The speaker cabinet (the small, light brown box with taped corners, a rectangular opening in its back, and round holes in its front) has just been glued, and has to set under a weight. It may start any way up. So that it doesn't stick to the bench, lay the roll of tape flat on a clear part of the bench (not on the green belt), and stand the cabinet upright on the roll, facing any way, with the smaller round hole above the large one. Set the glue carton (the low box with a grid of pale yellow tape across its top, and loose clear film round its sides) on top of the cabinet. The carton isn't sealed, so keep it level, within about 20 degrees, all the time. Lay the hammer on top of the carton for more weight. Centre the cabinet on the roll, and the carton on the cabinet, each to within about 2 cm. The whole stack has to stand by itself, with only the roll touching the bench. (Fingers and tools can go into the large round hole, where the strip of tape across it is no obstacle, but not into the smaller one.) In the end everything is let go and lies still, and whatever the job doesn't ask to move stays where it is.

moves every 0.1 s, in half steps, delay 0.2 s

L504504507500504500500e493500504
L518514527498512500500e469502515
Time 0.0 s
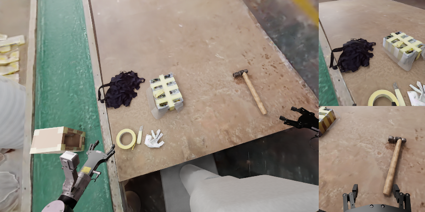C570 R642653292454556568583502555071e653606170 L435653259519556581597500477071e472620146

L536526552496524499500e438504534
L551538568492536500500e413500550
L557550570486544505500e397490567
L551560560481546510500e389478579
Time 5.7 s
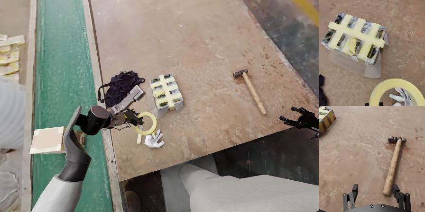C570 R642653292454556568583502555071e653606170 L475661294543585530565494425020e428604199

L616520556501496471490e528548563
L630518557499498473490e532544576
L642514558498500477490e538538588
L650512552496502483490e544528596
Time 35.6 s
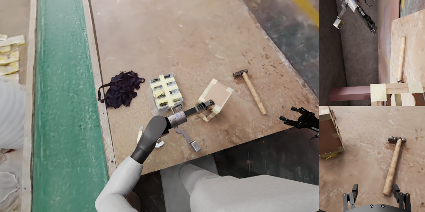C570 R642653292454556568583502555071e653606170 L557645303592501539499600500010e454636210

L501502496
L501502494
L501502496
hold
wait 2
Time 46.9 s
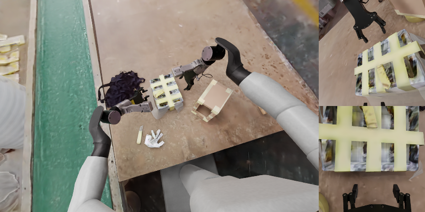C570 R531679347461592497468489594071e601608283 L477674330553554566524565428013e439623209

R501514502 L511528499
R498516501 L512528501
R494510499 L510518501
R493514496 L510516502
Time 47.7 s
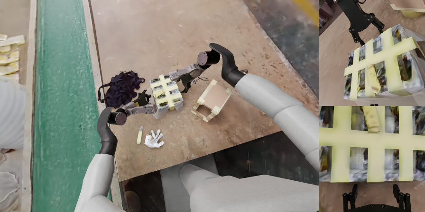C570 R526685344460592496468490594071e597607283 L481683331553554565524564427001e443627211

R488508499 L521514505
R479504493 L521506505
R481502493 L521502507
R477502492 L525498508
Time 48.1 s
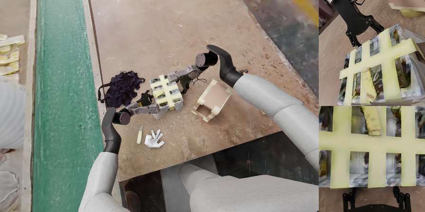C570 R525686344461592497469489594071e596606283 L484686332552555565525564427001e445628212

R471498491e477490500 L531496508
R470496488e481488501 L532492506503502497505
R472494487 L532492502503502497505
R473492485497496503500 L533492500503504497505
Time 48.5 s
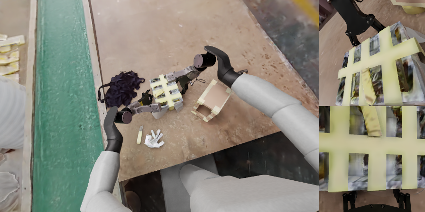C570 R525687345463593499470490595071e594606283 L484687333550556566525564427000e446629213

R473482485497496503500 L533480498501506494505
R471470484499496506500 L533470498501506494505
R468458486500494506500 L531456500503506495505
R470450488498494508500 L531446502505506495505
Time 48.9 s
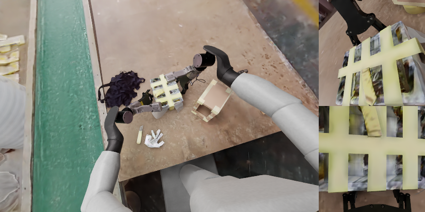C570 R525686345465594498470491595071e594604283 L484686333549557566525563427000e445629213

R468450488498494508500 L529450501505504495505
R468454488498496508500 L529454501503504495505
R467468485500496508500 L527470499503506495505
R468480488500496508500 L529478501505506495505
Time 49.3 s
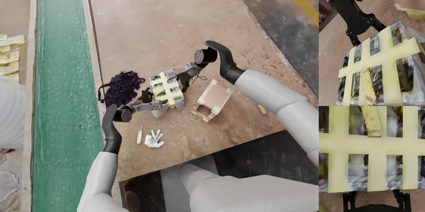C570 R526679345465594498470491595071e597603284 L485680333549557566525563427000e444627212

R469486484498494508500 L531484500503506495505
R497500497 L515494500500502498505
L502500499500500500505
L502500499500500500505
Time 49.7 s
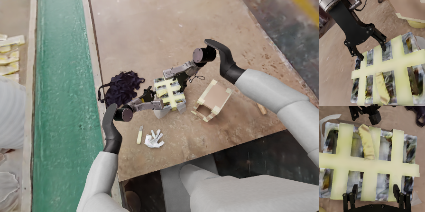C570 R521677343461592497468490594071e597602285 L488677334552554566525564427000e444627212

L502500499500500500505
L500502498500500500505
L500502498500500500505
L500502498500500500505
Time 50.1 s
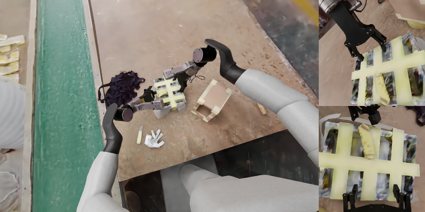C570 R521677343461592497468490594071e597602285 L489677334552554566525564428000e444627212

L498502500500500500505
L498500500500500500505
L498500500500500500505
R510500502500502500500 L498500500500500500505
R521498505498506501500 L500500500500500500505
R531498508498506501500 L500500500500500500505
R521500505 L500500500500500500505
R519502505500504502500 L494504499500506500505
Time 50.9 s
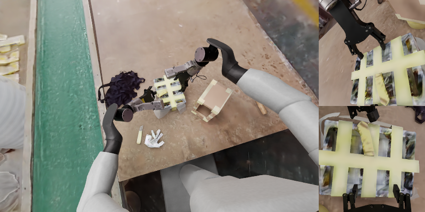C570 R524676344461592497470491595071e600603285 L489677333553554566525564428000e444627212

R523502506497506503500 L488508497500510500505
R531504508498506501500e528490505 L482510498500510502505
R521514505e517492504 L487514501500506500505
R520522509502502499500 L493520502500502500505
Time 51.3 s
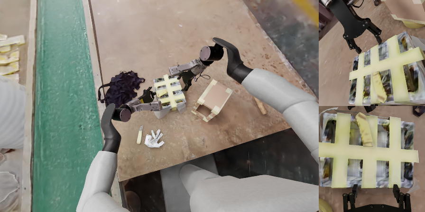C570 R528677344458591496474492596071e603603285 L487678332556554563520564426000e444627213

R511518505 L501514502500500500505
R508522500 L503512503500500500505
R504524501 L503516503500500500505
R502524500 L503516503500500500505
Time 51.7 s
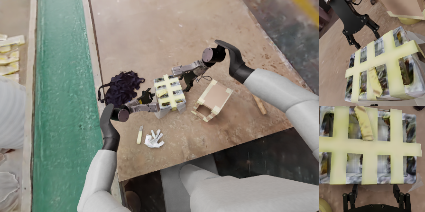C570 R531680346458591497475491596071e604603285 L486682332557554562520564426000e444627214

R500522498 L503514503500500500505
R502520500 L501512502500500500505
R502520499 L503512503500500500505
R502518500 L503510503502500500505
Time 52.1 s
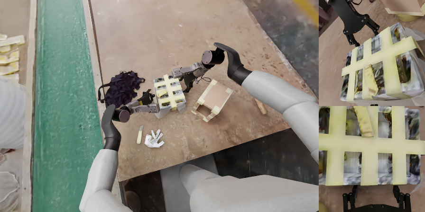C570 R530684346458591497475492596071e603604284 L486685332557555562520564426000e445628215

R499514498e489494501 L509506504502502499505
R493510496e489492503 L511504505500502498505
R494504500 L513502505500500500505
R491502502 L511500505500500500505
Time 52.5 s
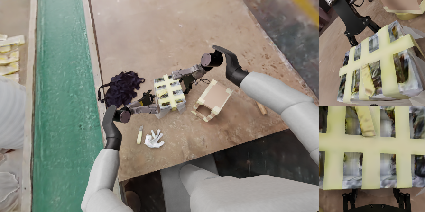C570 R530687345458591497475492597071e601605284 L487687332557554562520564426000e446629215

R490500499 L513498505500500500505
R490498499 L513498505500500500505
R490498499 L513496505502502500505
R488498497 L516496504502502500505
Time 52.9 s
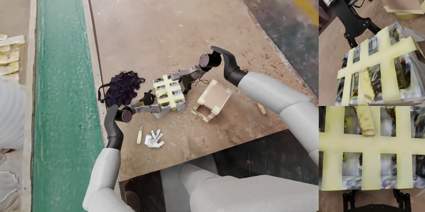C570 R529687345459591497475492597071e600604284 L488688333556555562520564426000e447629216

R486496497 L519496505500502498505
R486496497 L520494503500502498505
R483496496 L522494503500502498505
R479496495 L526494502501502496505
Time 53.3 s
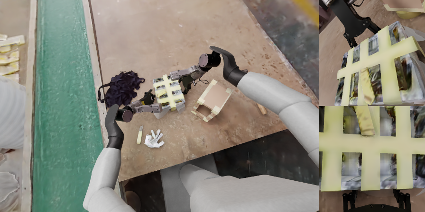C570 R529688345459591497476492597071e599604284 L488688334555555562520564426000e447629216

R477496492 L530494503503504497505
R473494491 L534494504503504497505
R471494491 L536494503501504496505
R470494488 L537492501501504496505
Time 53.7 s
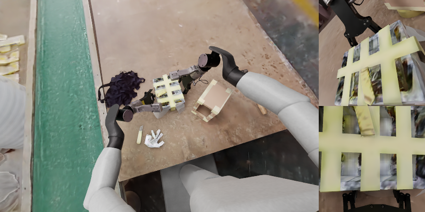C570 R529688345460592498476492597071e598604284 L488688334554555563520564426000e447629216

R470494488 L537492499501506496505
R472492487 L537492499503506497505
R472492487499496504500 L537492499503508495505
R470492486499496504500 L538492497501506494505
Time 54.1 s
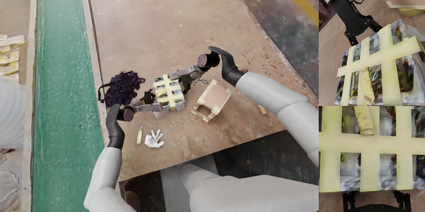C570 R528688346461592498477492597071e598604284 L487688335553556563520564426000e447630217

R470492486499496504500 L538492497501506494505
R472492487499494504500 L538492497501506494505
R472492487500494506500 L538492497501508494505
R470492486500496506500 L538492497501508494505
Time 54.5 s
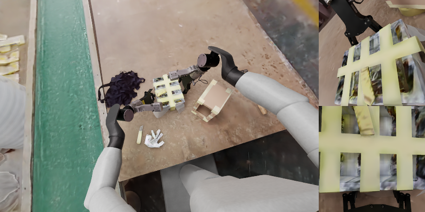C570 R528688346461592498477492597071e597604284 L487688335553556563521564426000e447630217

R470492486499496506500 L538492497501506496505
R472492487499496506500 L538492497501506496505
R470492486499496504500 L538490497501506494505
R471492484499496504500 L538490497501506494505
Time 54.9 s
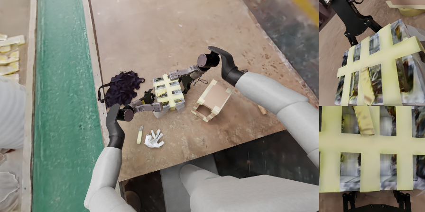C570 R528688346461592498477492597071e597604284 L487688335553556563521564426000e448630217

R471490484499496506500 L538492497501508494505
R470490486500494506500 L538492497503508495505
R470492486500494506500 L538492497503506495505
R470492486499496506500 L538492497501506494505
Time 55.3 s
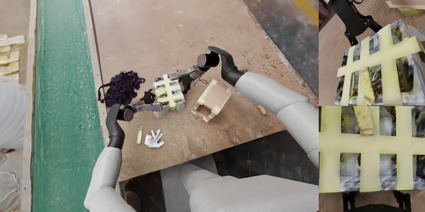C570 R529688346461592498477492597071e597604284 L487688335554556563520564426000e448630217

R470492486499496506500 L538492497501506496505
R470490486499496506500 L538490497501506496505
R470490486499496506500 L538490497501508494505
R471490484499494506500 L536490497501508494505
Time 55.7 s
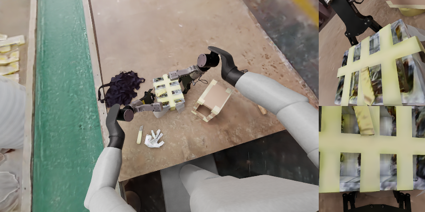C570 R529688346461592498477492597071e597604284 L487688335553556563521564426000e448630217

R470490486499494506500 L536492497501508494505
R470490486500496506500 L536492497503506495505
R470490486500496506500 L535490499503506497505
R470490486499496506500 L535490499501506496505
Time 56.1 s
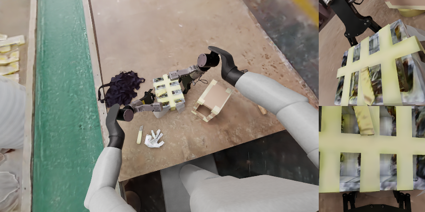C570 R529688346461592498477492597071e597604284 L488688335554556563521564426000e448630217

R470492486499496506500 L536490497501506494505
R470490486499496506500 L536490497501506494505
R470490486499496506500 L536490497501506494505
R470490486499496506500 L536490497501506494505
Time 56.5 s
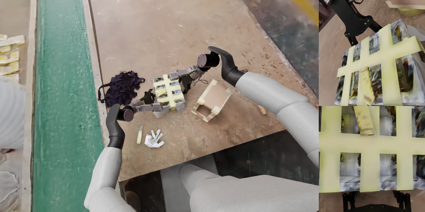C570 R529688346461592498477492597071e597604284 L488688335554556563521564426000e448630217

R467490485499496506500 L539490500501508496505
R463490484499496506500 L543490501503508497505
R463490484500494506500 L543490501503506495505
R463490484500494506500 L544492499501506494505
R465482483499494506500 L544484497501506494505
R465476483499494506500 L544476497501508494505
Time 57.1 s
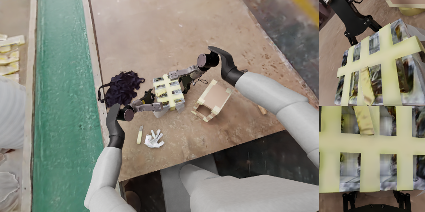C570 R529688346462592499477492597071e597604284 L487688335553556563520564426000e447630217

R463466482500494506500 L544464497504508493505
R462458486500494508500 L541456500504508493505
R462458488500494508500 L541456500504508493505
R460460488500496508500 L541458502506508493505
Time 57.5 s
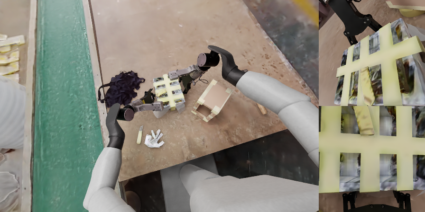C570 R529686345463593498477493597071e599603285 L488686334553557563520563425000e447629216

R460468488500494508500 L541466502506508493505
R462476486499494510500 L541476500504508493505
R462480486499494510500 L541478500504506493505
R462480486499496510500 L541478502504506493505
